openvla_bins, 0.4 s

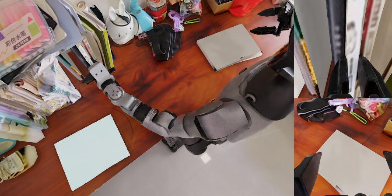R 394 -270 631, -69 -18 70, 50 -82 29, 81. L -208 -132 648, -61 -75 27, 80 -58 17, 12. Camera 701, 0 -31 -95

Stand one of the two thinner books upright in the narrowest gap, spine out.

128 128 128 128 128 128 255 130 132 126 127 130 128 85
